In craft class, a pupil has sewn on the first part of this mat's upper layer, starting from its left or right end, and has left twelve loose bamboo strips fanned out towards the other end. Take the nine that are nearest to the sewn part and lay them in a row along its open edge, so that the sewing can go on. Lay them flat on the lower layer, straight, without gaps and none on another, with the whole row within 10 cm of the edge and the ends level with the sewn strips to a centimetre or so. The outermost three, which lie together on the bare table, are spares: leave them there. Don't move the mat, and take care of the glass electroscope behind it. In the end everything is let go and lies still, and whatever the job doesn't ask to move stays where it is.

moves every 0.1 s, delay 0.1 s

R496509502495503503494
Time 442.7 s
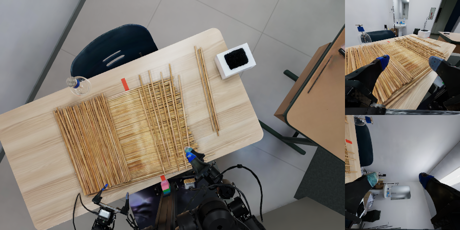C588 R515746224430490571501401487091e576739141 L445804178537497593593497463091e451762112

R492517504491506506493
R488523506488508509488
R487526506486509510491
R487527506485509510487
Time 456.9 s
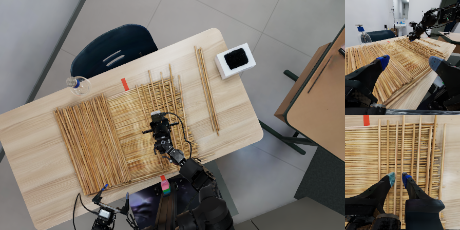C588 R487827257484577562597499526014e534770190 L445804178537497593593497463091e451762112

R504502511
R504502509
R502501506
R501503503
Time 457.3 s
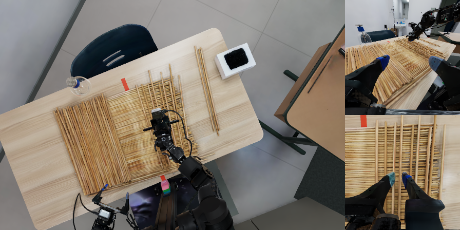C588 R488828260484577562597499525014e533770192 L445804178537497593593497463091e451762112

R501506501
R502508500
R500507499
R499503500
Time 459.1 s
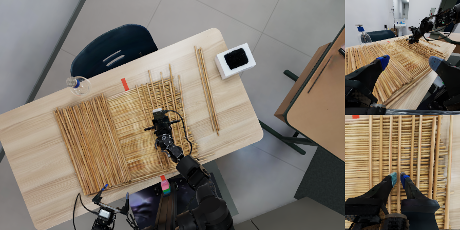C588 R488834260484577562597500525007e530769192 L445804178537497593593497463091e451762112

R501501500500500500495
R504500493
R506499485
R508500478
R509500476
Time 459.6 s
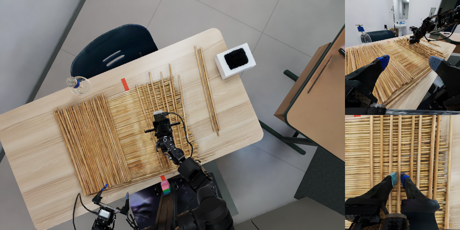C588 R490834255484577562597501524007e533771188 L445804178537497593593497463091e451762112

R506499479
R506499483
R503498490
R503500494
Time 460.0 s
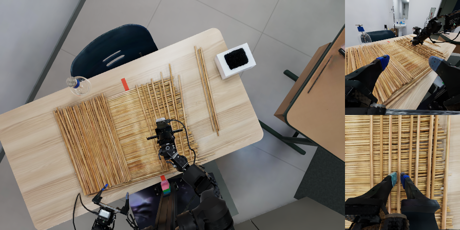C588 R492834249484577562597501524007e537772183 L445804178537497593593497463091e451762112

R502500497500500499514
R502501498500500499506
hold
hold
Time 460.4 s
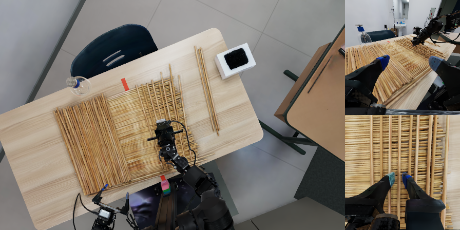C588 R492833248484577562597501524013e537772182 L445804178537497593593497463091e451762112

hold
R501501498
hold
R501492500
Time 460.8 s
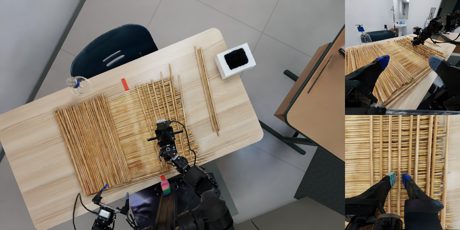C588 R492834248484577562597500524012e538772182 L445804178537497593593497463091e451762112

R500483500
R505484498
R509490495501501501500
R513496494
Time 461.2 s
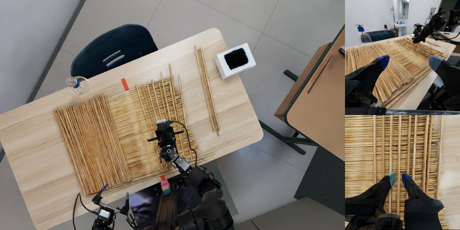C588 R494828247484576563597500524012e541772181 L445804178537497593593497463091e451762112

R511497495499502500500
R508496498e501501489
R505498499e497502489
R501503498
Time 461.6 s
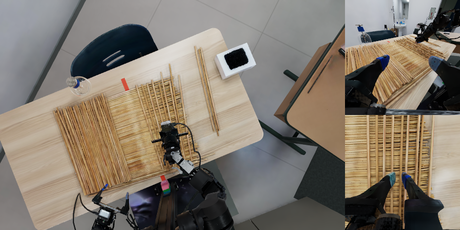C588 R498828246487577563597499522012e544772178 L445804178537497593593497463091e451762112

R499506498
R499507499
R500508498
R500505499
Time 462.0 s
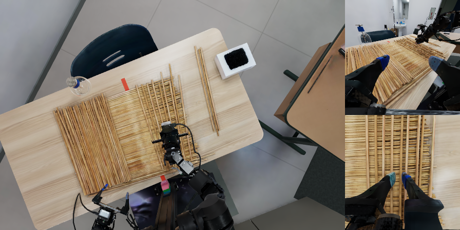C588 R498830245486577563597499523012e543773177 L445804178537497593593497463091e451762112

hold
hold
hold
hold
hold
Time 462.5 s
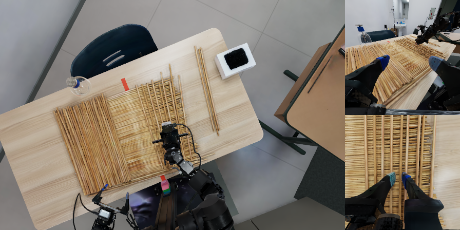C588 R498830245486577562597499522012e542773177 L445804178537497593593497463091e451762112

hold
R499503500
R500506499
R501506499
R501505500
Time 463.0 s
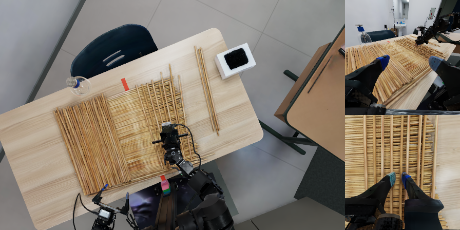C588 R498832245486577562597500522012e542773177 L445804178537497593593497463091e451762112

R500506500
R500506500
R500503500
hold
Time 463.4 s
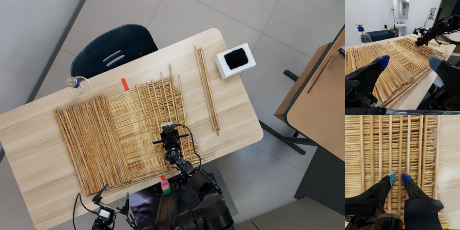C588 R499834244486577562597500522012e541773177 L445804178537497593593497463091e451762112

R499499502
R499499502
hold
hold
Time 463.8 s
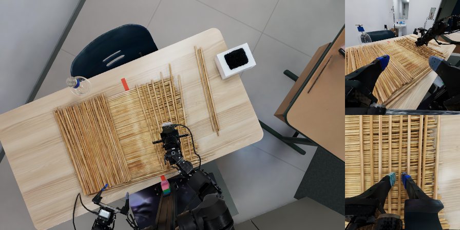C588 R498834245486577562597500522012e541773177 L445804178537497593593497463091e451762112

hold
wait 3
R500500500500500500488
R500500500500500500488
R500500500500500500495
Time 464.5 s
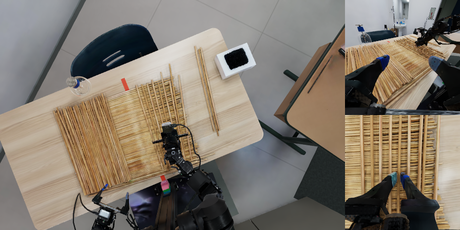C588 R498834245486577562597500522006e541773177 L445804178537497593593497463091e451762112

R500500500500500500495
R501500499500500500495
R498499508
R496498517
R496497518
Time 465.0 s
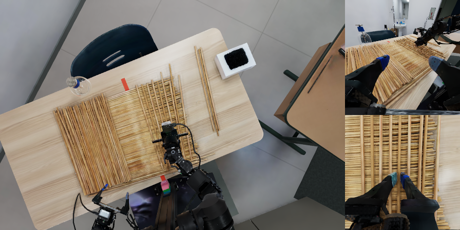C588 R497834248486577562597500522006e540773178 L445804178537497593593497463091e451762112

R498499511
R499501503500500500514
R500501500500500500508
R500500499500500500505
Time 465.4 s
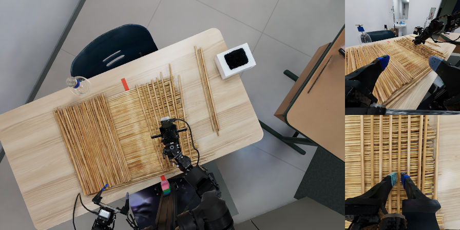C588 R497833251486577563597500522015e538772181 L445804178537497593593497463091e451762112

hold
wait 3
R500492500
R500484500
R503481512
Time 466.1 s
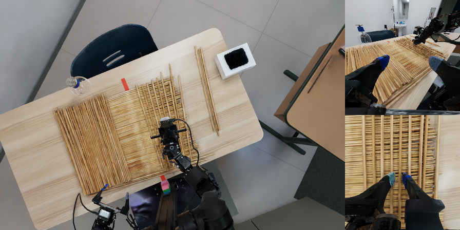C588 R496831251486577562598501522014e539772182 L445804178537497593593497463091e451762112

R506485519
R507488520
R506495518
R505501515500501500500
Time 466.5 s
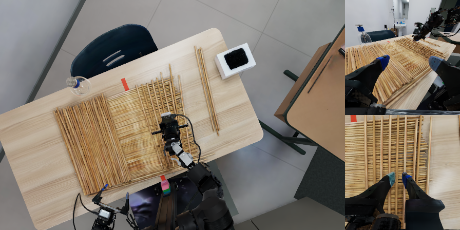C588 R498826257485577562597501523014e540772185 L445804178537497593593497463091e451762112

R506503513
R505502510
R504501508
R503503505
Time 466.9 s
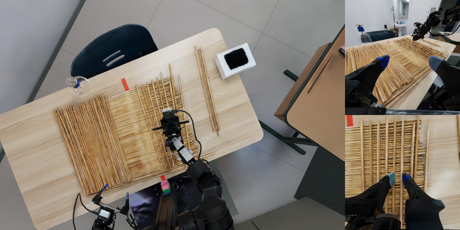C588 R499827260486577562598501522014e539771187 L445804178537497593593497463091e451762112

R502506503
R502508500
R501507499
R499503500
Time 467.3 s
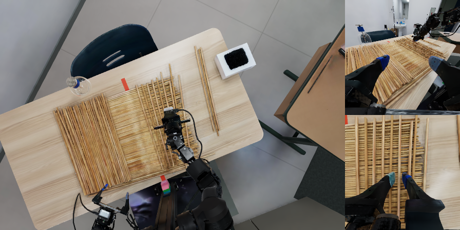C588 R500830261487577563598500521014e539771188 L445804178537497593593497463091e451762112

hold
R500499502
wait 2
R500502501
R501506500
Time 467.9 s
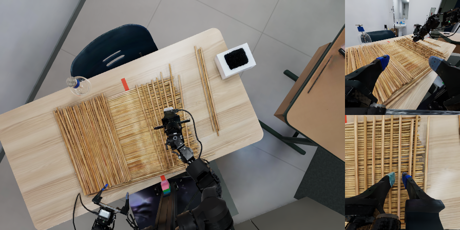C588 R500830261486577563598500521014e538771188 L445804178537497593593497463091e451762112

R501510498
R501511498
R500507499499500499486
R500503499500500499486
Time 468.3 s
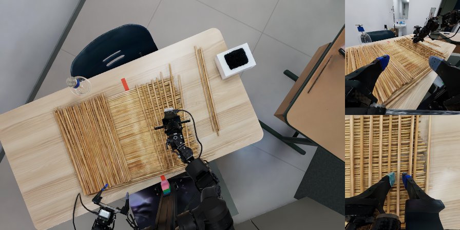C588 R501834261487577562598500521007e537771188 L445804178537497593593497463091e451762112

R499500500500500500494
R500500499500500500494
R501501499500500500494
R501500494
R502500489
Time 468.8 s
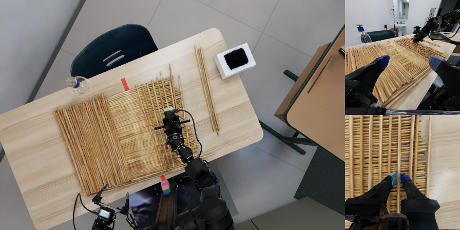C588 R500834260486577563598500521007e538771187 L445804178537497593593497463091e451762112

R503500483
R504499481500501499494
R504499484
R502499487
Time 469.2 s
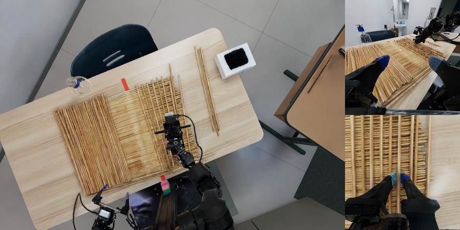C588 R501833254487577563598500520007e540772183 L445804178537497593593497463091e451762112

R502499492
R502500495
R501500497500500500514
R501500498500500500507
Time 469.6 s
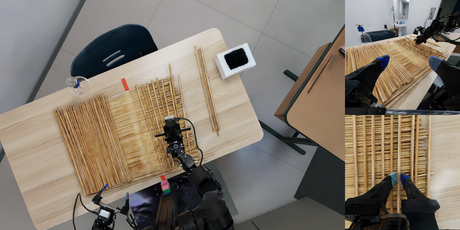C588 R501833252487577563598500520008e541772181 L445804178537497593593497463091e451762112

R501501499
hold
hold
hold
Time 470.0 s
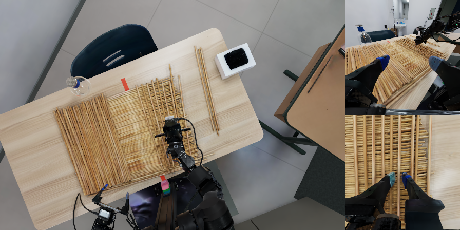C588 R501833252487577563598500520014e542772180 L445804178537497593593497463091e451762112

hold
R501492499
R501483499
R503483489
R506489477
R510496465
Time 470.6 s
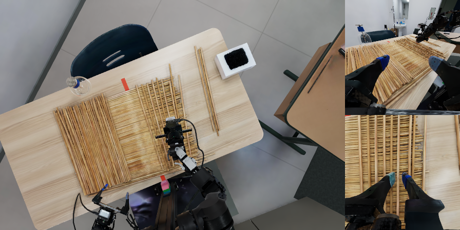C588 R503828248487576563598500520014e546772176 L445804178537497593593497463091e451762112

R512495465
R508494473e507497471
R508495473e504496468
R509496469
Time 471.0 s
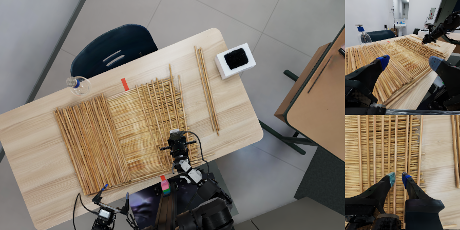C588 R508827235487577563598499521014e551770165 L445804178537497593593497463091e451762112

R509498472
R509498473
R510498470e504488469
R511500472e502488472
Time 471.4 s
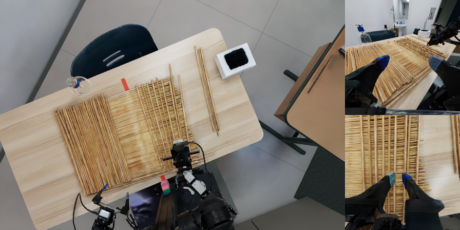C588 R512826223487577563598499521014e554767155 L445804178537497593593497463091e451762112

R509501473
R509499476501501500500
R509501474
R505501484
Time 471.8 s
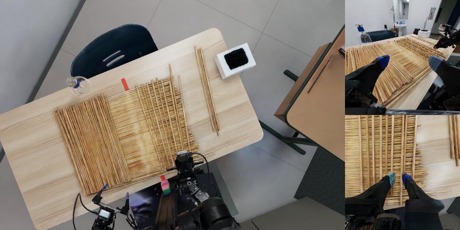C588 R516827212488577563598499520014e556762146 L445804178537497593593497463091e451762112

R503501488
R503500488
R503501486
R502501489e497494490
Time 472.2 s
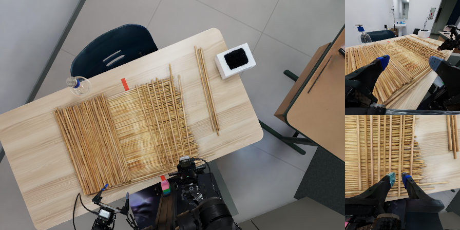C588 R518827208488577563598499520014e558759143 L445804178537497593593497463091e451762112

R501500492e496495492
R502503496
R501506499
R500508499
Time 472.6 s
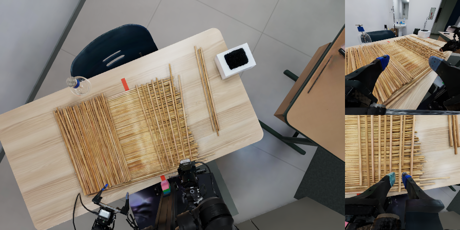C588 R518828205487577563598499520014e557758141 L445804178537497593593497463091e451762112

R500507500
R500503501
R500501502
R499500502
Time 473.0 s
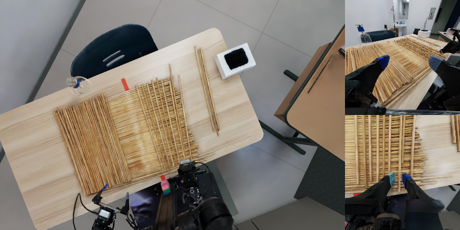C588 R518830205488577563598499520014e557758141 L445804178537497593593497463091e451762112

R499500502
R499500502
R499500503
hold
hold
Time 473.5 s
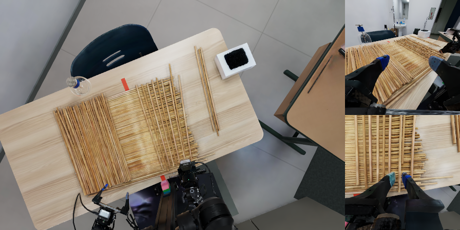C588 R518830205488577563598499520014e556758141 L445804178537497593593497463091e451762112

hold
hold
R500503500
R501506500
R501507499
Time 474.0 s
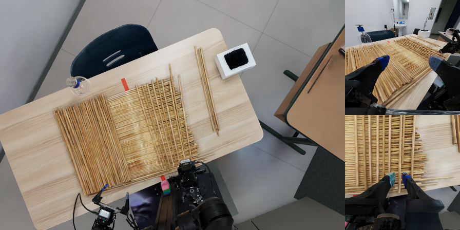C588 R518831205487577563598500520014e556759141 L445804178537497593593497463091e451762112

R501507499
R500507499
R500507499
R500504499
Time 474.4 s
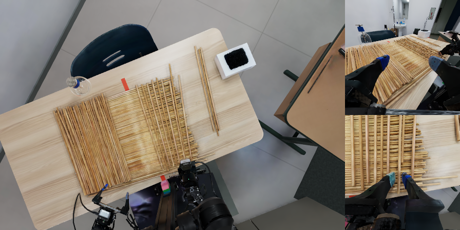C588 R518834205487577563598500520014e555760142 L445804178537497593593497463091e451762112

hold
hold
hold
R500500501500501500487
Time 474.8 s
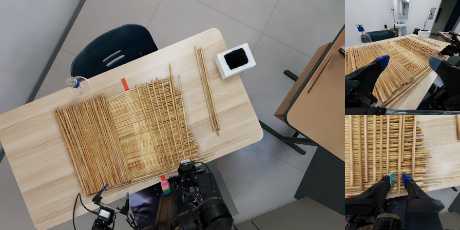C588 R518834205488577563598500520014e555760142 L445804178537497593593497463091e451762112

R500500501500501500487
R501500500500500500495
R501500499500500500495
R501500500500500500495
R497500502
R494499503
R492499507
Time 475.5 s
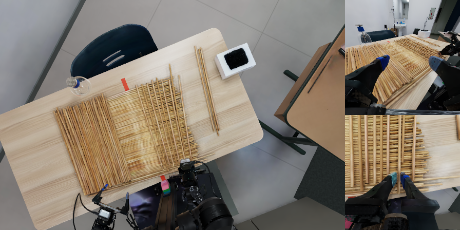C588 R518834206488577563598500519006e554761142 L445804178537497593593497463091e451762112

R490499511
R492499510
R494499507e503505509
R497500503499499500514e504502506
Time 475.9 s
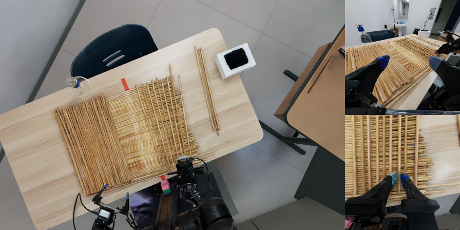C588 R515833209488577563598501518006e553762144 L445804178537497593593497463091e451762112

R499500501500498500508
R500500500500499500505
hold
hold
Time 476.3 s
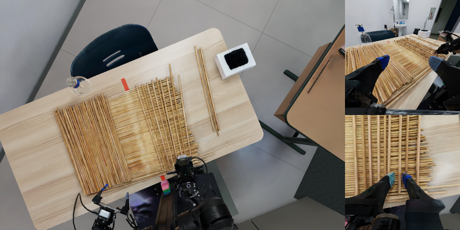C588 R515834209487577562598501519014e554763145 L445804178537497593593497463091e451762112

hold
hold
R499491500
R499483500
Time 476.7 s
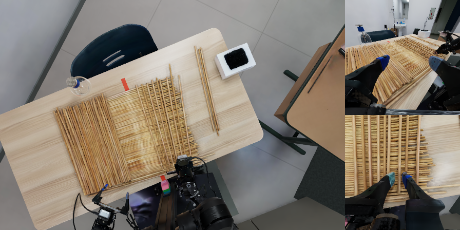C588 R515833209487577562598500520014e554763146 L445804178537497593593497463091e451762112

R498484513
R496491525
R495493536
R496493540
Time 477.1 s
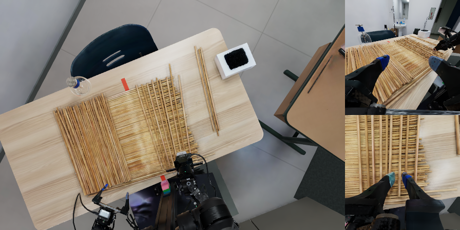C588 R513829217487578562598500520014e554764149 L445804178537497593593497463091e451762112

R497495533501501500500
R498496532
R497498533
R497496532
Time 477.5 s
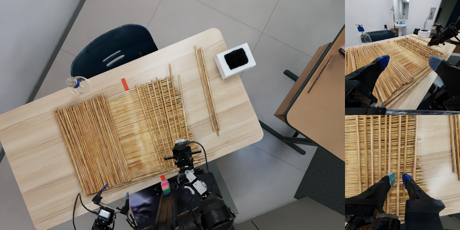C588 R512827231487577563598500520014e552769158 L445804178537497593593497463091e451762112

R497498532500502500500
R497500534
R497498532
R497499531
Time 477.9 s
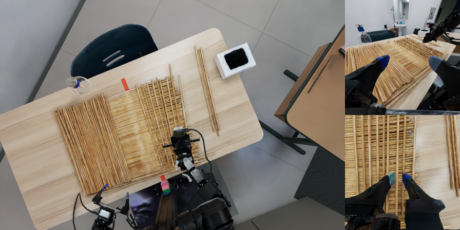C588 R510825243488576563598500519014e548771168 L445804178537497593593497463091e451762112

R497501533
R498500531
R498502530
R498503529
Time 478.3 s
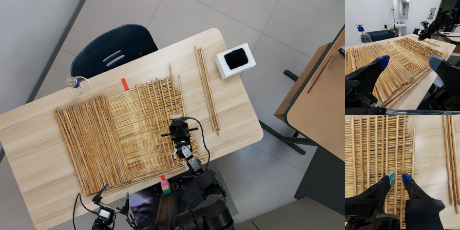C588 R509826255488577563598500519014e544772178 L445804178537497593593497463091e451762112

R498501529500502500500
R498501518
R499502513
R496502512
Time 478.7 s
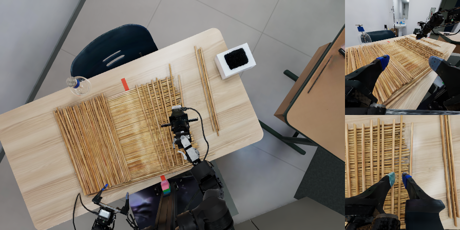C588 R509827264490577563598499517014e541771186 L445804178537497593593497463091e451762112

R497501514
R497501511
R498501508
R498503504
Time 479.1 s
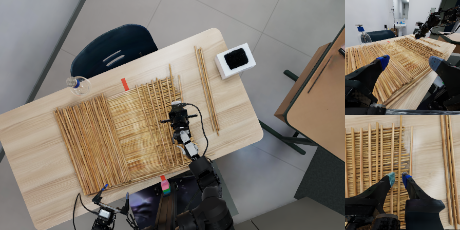C588 R509827268490577563598499517014e539771189 L445804178537497593593497463091e451762112

R498506501
R498509497
R498507498e502499503
R498503499e503499503
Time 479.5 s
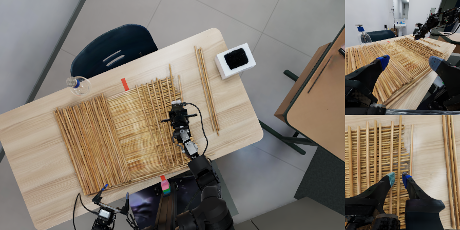C588 R508830268489577563599501517014e538770190 L445804178537497593593497463091e451762112

hold
hold
hold
hold
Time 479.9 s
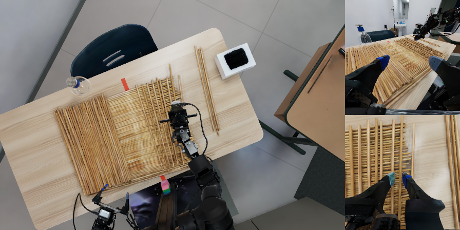C588 R508830268489577563599500517014e539770191 L445804178537497593593497463091e451762112

R500503501
R501507501
R501510498
R500511497
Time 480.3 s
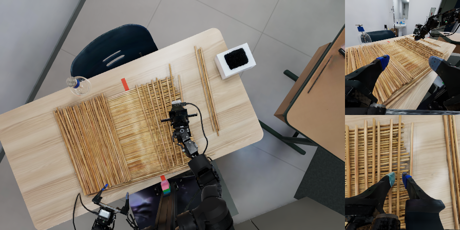C588 R510831269490577564599499516014e538770191 L445804178537497593593497463091e451762112

R498507497499500501486
R498503498499500501486
R498500499500500501495
R498500499500500501495
